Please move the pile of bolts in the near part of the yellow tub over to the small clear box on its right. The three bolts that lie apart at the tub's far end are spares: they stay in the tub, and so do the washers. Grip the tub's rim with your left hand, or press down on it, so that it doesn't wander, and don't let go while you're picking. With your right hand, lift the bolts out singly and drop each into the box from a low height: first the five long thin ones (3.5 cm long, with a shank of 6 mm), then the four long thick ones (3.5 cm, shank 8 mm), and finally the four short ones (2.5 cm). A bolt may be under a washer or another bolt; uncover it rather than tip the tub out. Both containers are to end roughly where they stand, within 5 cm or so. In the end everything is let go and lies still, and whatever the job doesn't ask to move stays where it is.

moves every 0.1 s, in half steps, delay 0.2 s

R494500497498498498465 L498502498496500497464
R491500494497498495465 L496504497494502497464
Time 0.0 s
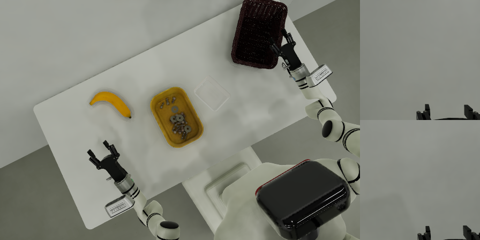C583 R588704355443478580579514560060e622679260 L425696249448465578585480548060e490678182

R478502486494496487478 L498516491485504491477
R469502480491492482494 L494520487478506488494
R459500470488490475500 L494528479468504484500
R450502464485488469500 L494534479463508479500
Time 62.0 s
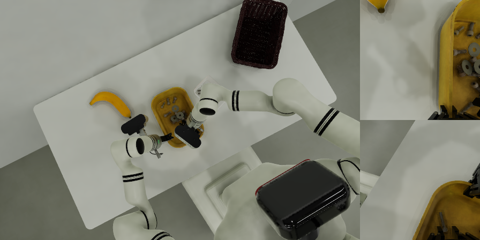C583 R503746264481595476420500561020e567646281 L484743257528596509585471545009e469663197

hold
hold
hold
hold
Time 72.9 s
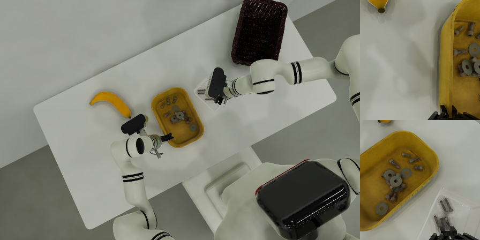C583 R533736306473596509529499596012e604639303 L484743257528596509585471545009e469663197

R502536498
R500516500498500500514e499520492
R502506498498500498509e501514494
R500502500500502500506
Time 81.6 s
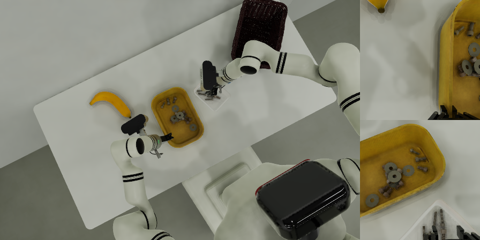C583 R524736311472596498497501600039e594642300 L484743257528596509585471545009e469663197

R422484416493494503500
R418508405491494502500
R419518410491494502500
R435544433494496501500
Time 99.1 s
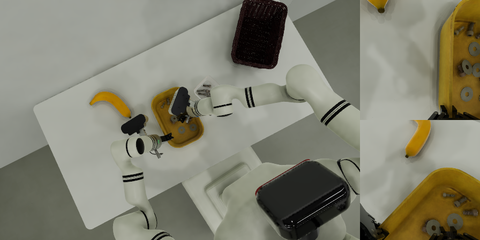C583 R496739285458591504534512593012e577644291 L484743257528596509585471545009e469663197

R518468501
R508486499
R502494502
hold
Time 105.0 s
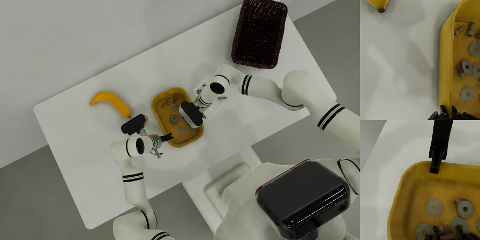C583 R504748278471591472438504578033e573650285 L484743257528596509585471545009e469663197

R495506495
R497502495
R497502495500500502482
R497504495500500502482
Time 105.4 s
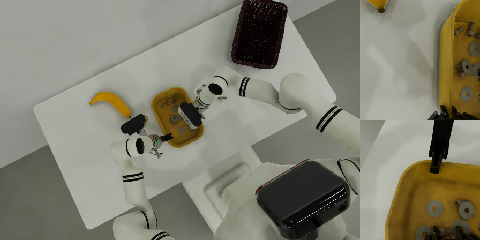C583 R504749278470591472438504578030e572650284 L484743257528596509585471545009e469663197

R500504498500500500489
R500502500500500498493
R500502500500500498493
R500500500500500500493
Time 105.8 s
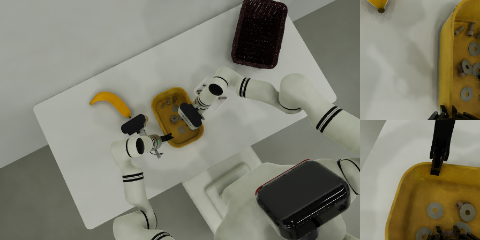C583 R503749277470591472438504578024e572650283 L484743257528596509585471545009e469663197

hold
hold
hold
hold
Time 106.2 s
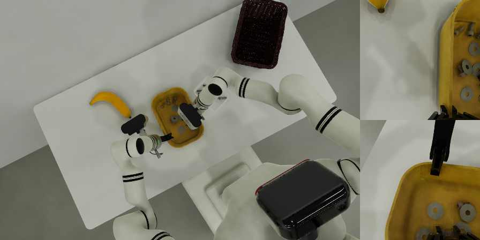C583 R503749277470591472438504578024e572650284 L484743257528596509585471545009e469663197

R504492503
R505484505
R512466512
R516450515
R516438521
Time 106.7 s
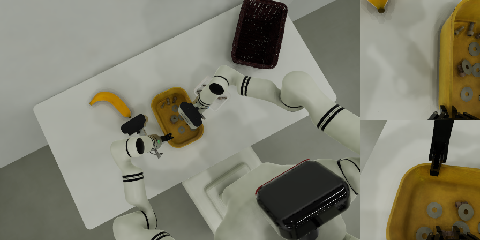C583 R505744278470591472438504579024e576647288 L484743257528596509585471545009e469663197

R516432521
R511448516
R504466509
R500484500
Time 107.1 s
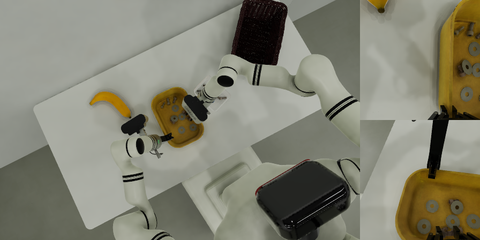C583 R508733282470591472438504579024e581642294 L484743257528596509585471545009e469663197

R498494500
R498498498
R498498498
R498498498
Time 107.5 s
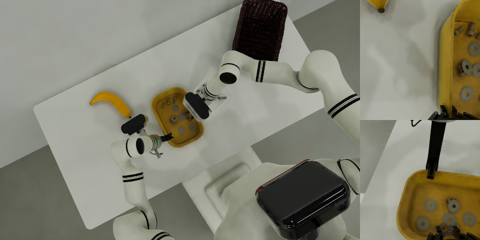C583 R508731282470591472439504579024e583640297 L484743257528596509585471545009e469663197

R498498498
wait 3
R508498510500506498490
R517496519503512496490
R536498545505526495490
R549496564505536493490
R562494581508542491490
R565492585508548491490
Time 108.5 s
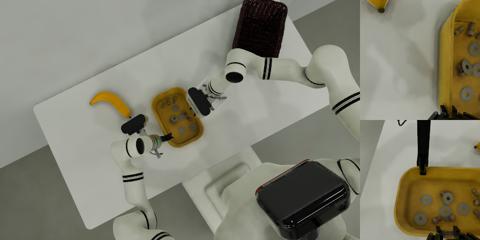C583 R515730292469593481458505591024e590638300 L484743257528596509585471545009e469663197

R567508586510548490490
R566522581510548490490
R542548548505530493490
R522570524503514496490
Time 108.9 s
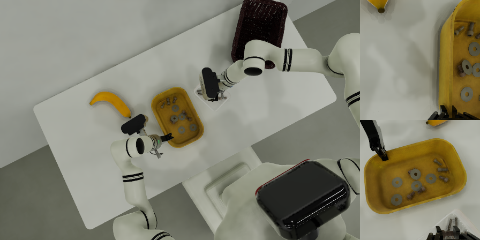C583 R526731307471596496490501599024e598636303 L484743257528596509585471545009e469663197

R508558501e497546485
R504538499e498534487
R500518498500500500514
R502506500500500500509
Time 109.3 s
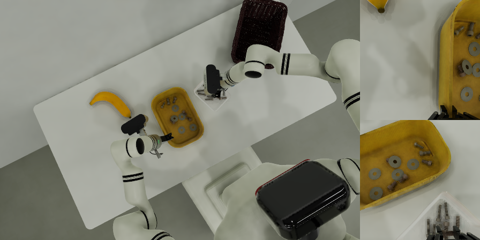C583 R529742310472596499496500600024e599640302 L484743257528596509585471545009e469663197

R502502500500500500505
hold
hold
hold
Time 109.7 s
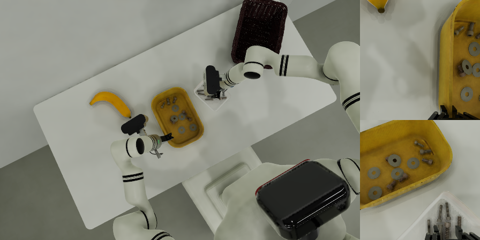C583 R529743310472596499496500600032e599642301 L484743257528596509585471545009e469663197

hold
hold
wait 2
R498470498500500500488
R497438495502502498488
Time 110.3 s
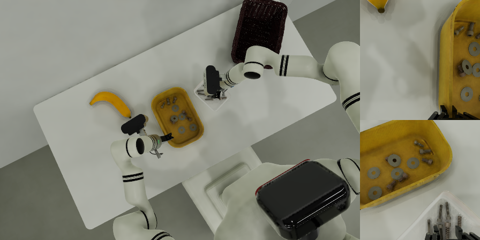C583 R529743310472596499496500600032e599640302 L484743257528596509585471545009e469663197

R470430464511516496493
R448442429518528493500
R431468400520526491500
R428488395522528490500
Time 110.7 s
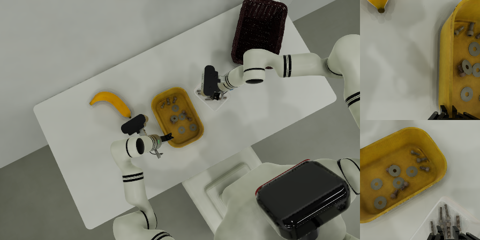C583 R523731300478597510516494598021e588636299 L484743257528596509585471545009e469663197

R427504391520526490500e358528400
R426512395520528490500e364532369
R449546436514520492500
R466574475509508496500
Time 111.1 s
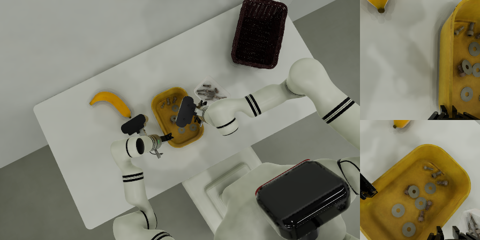C583 R509733280489596527537479591021e567639284 L484743257528596509585471545009e469663197

R486562510505506497500
R493540505
R499518506
R502506500
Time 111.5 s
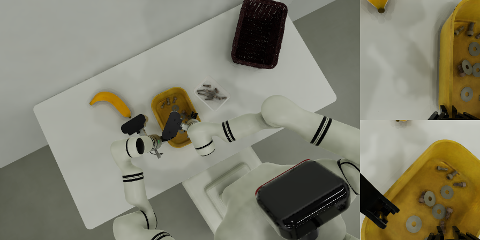C583 R506743280491595530539476589021e559644271 L484743257528596509585471545009e469663197

hold
hold
R500504498
R500508498502500502500
R500512500
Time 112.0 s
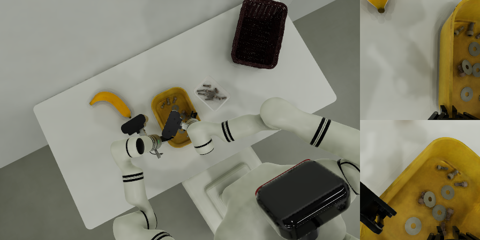C583 R506744280491595530540476589021e559645270 L484743257528596509585471545009e469663197

R500514502
R499514504
R500514502e488488488
R498510502e484482489
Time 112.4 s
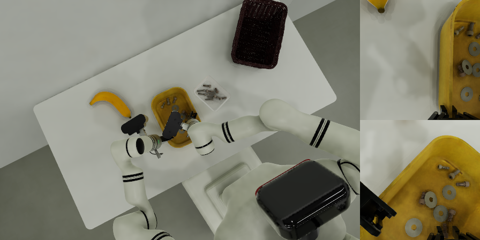C583 R506747280490595530540476588021e558645270 L484743257528596509585471545009e469663197

R495506505
R495504505
R498504502
R498502500
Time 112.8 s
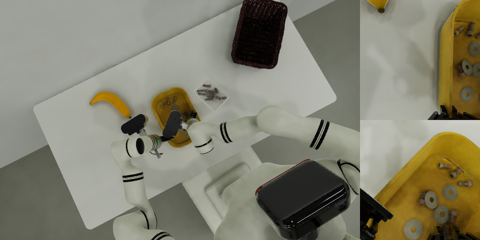C583 R506749281490595530540476589021e557643268 L484743257528596509585471545009e469663197

R498502502
R498504500
hold
R498506502500500498479
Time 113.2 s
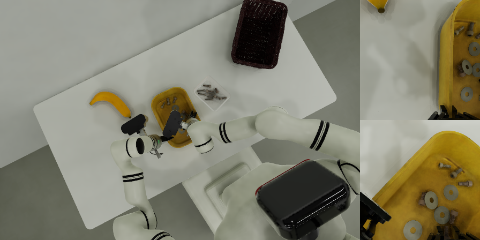C583 R506750281490595530540476589021e556642267 L484743257528596509585471545009e469663197

R497510504500500500479
R500500500500500500489
R500500500500500500489
R500498500500500500489
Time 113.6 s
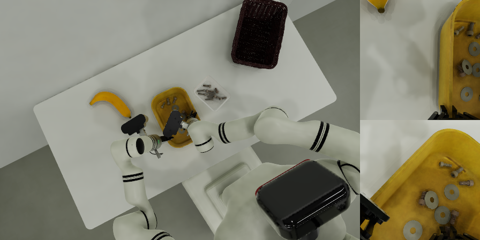C583 R506751281490595530540476589012e555640266 L484743257528596509585471545009e469663197

R500496498
hold
R500488498
R503480496
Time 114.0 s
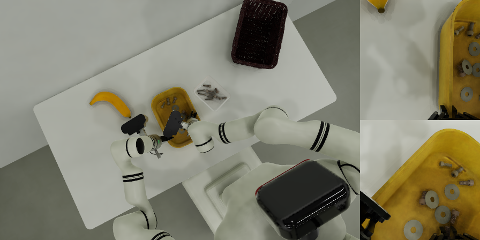C583 R506750281490595529540477589012e554638267 L484743257528596509585471545009e469663197

R504458491
R507442485e508466536
R511430484e512466543
R519428483
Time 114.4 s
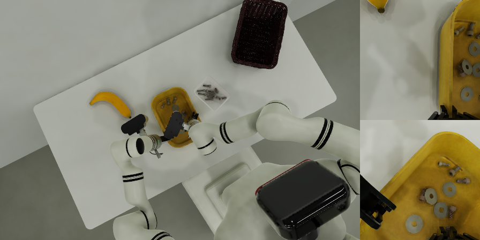C583 R507743278490595530540476589012e554634270 L484743257528596509585471545009e469663197

R516446489
R507464493
R505482497e508502512
R500492498e507510507
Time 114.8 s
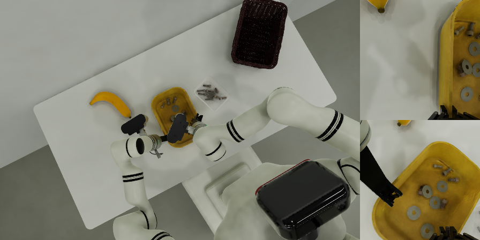C583 R511732275490595530539476589012e556628276 L484743257528596509585471545009e469663197

R502502500
hold
hold
hold
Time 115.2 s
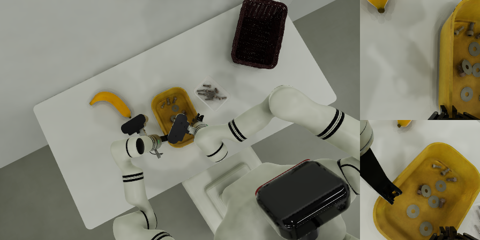C583 R511731276490595530540476589012e558628279 L484743257528596509585471545009e469663197

hold
R507498507498498502490
R517496517495494503490
R536494545491490504490
R550494560488486508490e596506597
R565494577486486510490e629514603
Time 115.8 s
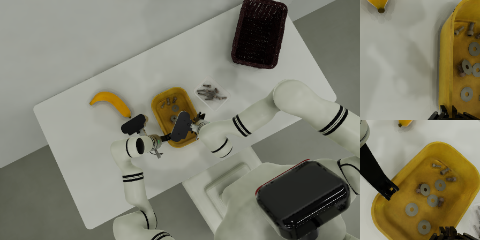C583 R515730280485596524533482593012e568627288 L484743257528596509585471545009e469663197

R573494579482484511490
R572508581482484511490
R569526576482484511490
R548554548487494506490e587552512
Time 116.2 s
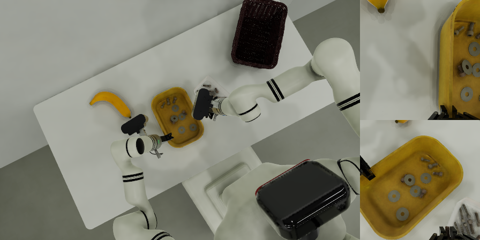C583 R528731296475596509518495598012e589630301 L484743257528596509585471545009e469663197

R526572525493504503490e542574492
R509558496
R505536497
R500516500500500500514
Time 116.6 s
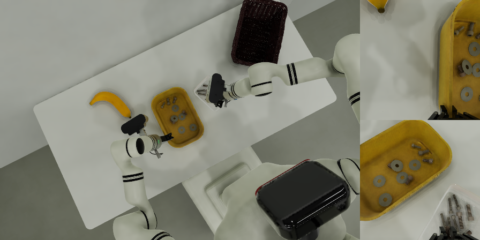C583 R533741301473596505517500599012e601636304 L484743257528596509585471545009e469663197

R502506498500500498508
R500500500500500500505
Re504508499
hold
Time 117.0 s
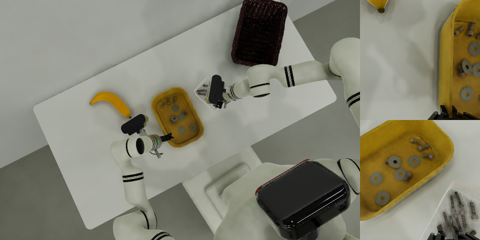C583 R533743300472596505517500599020e601639303 L484743257528596509585471545009e469663197

hold
hold
hold
hold
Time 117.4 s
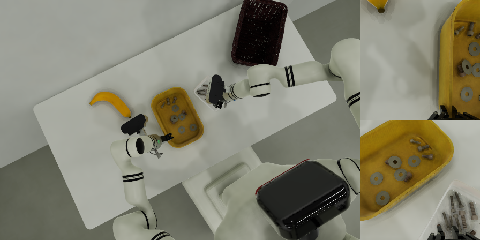C583 R533743301472596505517500599019e601638303 L484743257528596509585471545009e469663197

hold
R500472498500498498513
R498444498500498498513
R473434493507476497509
R457438482511452494500
R434460469511444494500
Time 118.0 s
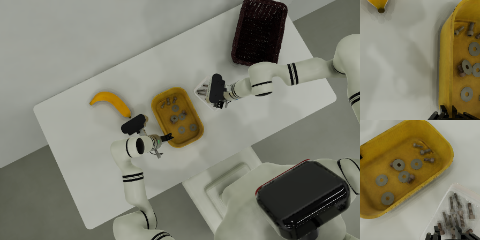C583 R530734299475597504503497600032e597634303 L484743257528596509585471545009e469663197

R427484464512444492500e419502475
R426496458512444492500e415512466
R426498458510444492500
R430512462512444492500
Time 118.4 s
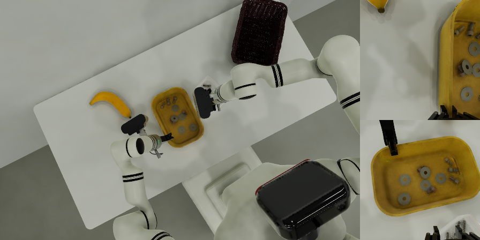C583 R516730292479598502460489591032e582632298 L484743257528596509585471545009e469663197

R431526465512444492500
R452550475507462495500
R464566485502482498500
R483556495502494498500
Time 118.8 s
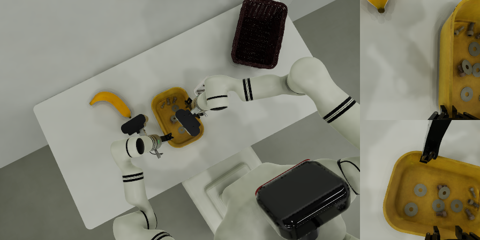C583 R505736286482598502432486572032e569636289 L484743257528596509585471545009e469663197

R491536494
R496516501
R500504502
hold
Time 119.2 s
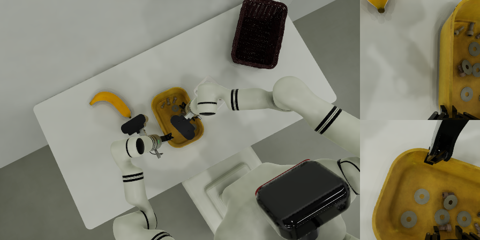C583 R503744286483598503430486570032e565641282 L484743257528596509585471545009e469663197

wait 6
R497504504
R497508506
R496512501
R496512497
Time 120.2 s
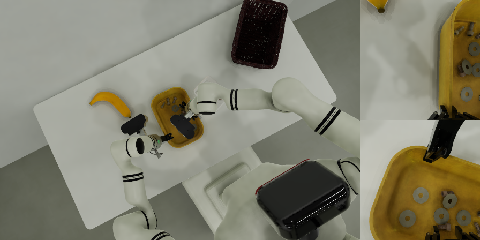C583 R502745287483598503430486570032e564642281 L484743257528596509585471545009e469663197

R496512497
R494512497
R496512497
R497510495
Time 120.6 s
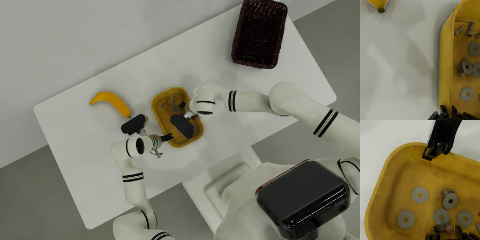C583 R502748287483598503430486570032e563644279 L484743257528596509585471545009e469663197

R496508497
R496506497
R496502497498500500484
R496502497498500500484
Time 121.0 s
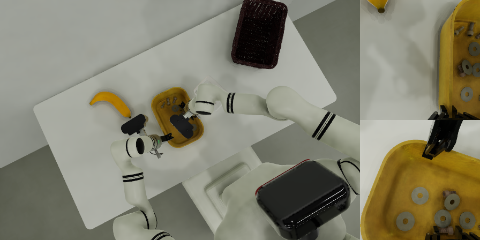C583 R502750287483598503431486571032e562645276 L484743257528596509585471545009e469663197

R498502498500500500489
R499502496500500500493
R499502496500500500493
R500500500500500500493
